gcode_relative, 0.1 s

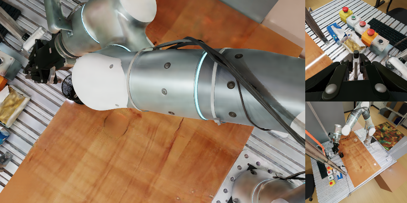R 754 82 258, 52 53 -67, 71 -70 0, 10. Camera 350 87 1069, 10 -15 -98, -84 -55 0

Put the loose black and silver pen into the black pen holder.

G91 G1 X-0.3 Y-1.0 Z-3.1 A0.0 B0.0 C0.0 S0.2
